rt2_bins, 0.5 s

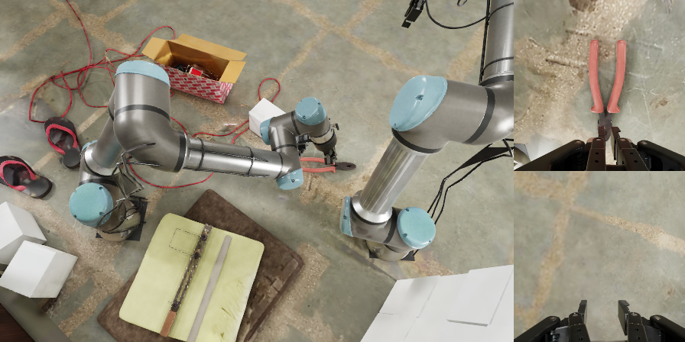R 640 -453 362, 0 0 -100, -96 29 0, 42. L 263 -269 98, 1 -43 -90, 100 2 0, 11. Camera -221 -20 1099, 38 2 -93, 7 -100 1

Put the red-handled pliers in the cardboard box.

0 128 128 128 128 128 128 134 128 128 88 128 128 128 60
